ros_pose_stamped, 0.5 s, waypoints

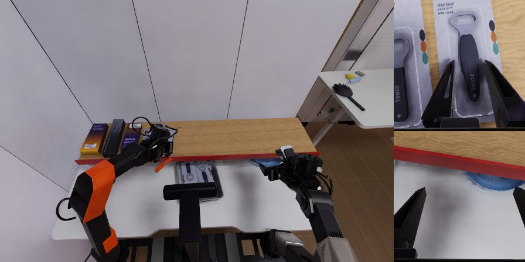R 245 -321 205, 81 12 -57, 15 -99 1, 92. L 393 118 164, 71 -12 -69, -16 -99 0, 31. Camera -106 -14 840, 64 -2 -77, -5 -100 -1
right_pose: {position: {x: 0.2450, y: -0.3206, z: 0.2051}, orientation: {x: -0.883, y: -0.069, z: -0.464, w: 0.033}}
right_gripper: {position: 0.0921}
left_pose: {position: {x: 0.3935, y: 0.1175, z: 0.1644}, orientation: {x: 0.916, y: -0.071, z: 0.393, w: 0.032}}
left_gripper: {position: 0.0310}

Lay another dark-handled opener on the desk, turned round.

right_gripper: {position: 0.0930}
left_pose: {position: {x: 0.3785, y: 0.1215, z: 0.2050}, orientation: {x: 0.917, y: -0.074, z: 0.391, w: 0.031}}
left_gripper: {position: 0.0322}
